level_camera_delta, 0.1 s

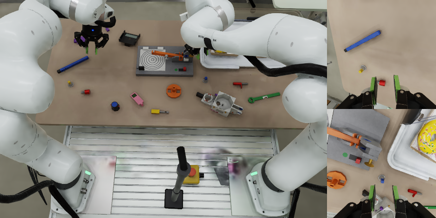R 160 908 673, 16 99 -3, 91 -14 40, 36. L -316 913 697, -25 96 -15, 95 27 14, 35. Camera 1051, 0 91 42, 100 0 0

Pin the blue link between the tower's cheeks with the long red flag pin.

R521500489504519499499 L491509512494511503500
